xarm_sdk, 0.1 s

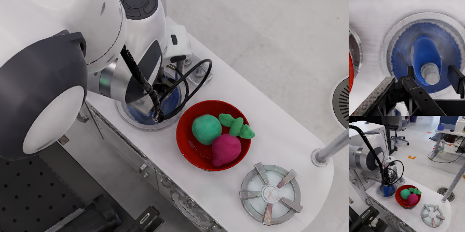R 564 129 68, 0 -1 -100, -23 97 -1, 50. Camera 322 -206 1036, 23 24 -94, 72 -69 0
arm.set_servo_cartesian([564.0, 128.9, 67.7, -179.6, 0.1, -166.9])
arm.set_gripper_position(489)

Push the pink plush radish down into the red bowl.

arm.set_servo_cartesian([563.2, 128.3, 67.9, -180.0, -0.1, -166.7])
arm.set_gripper_position(488)
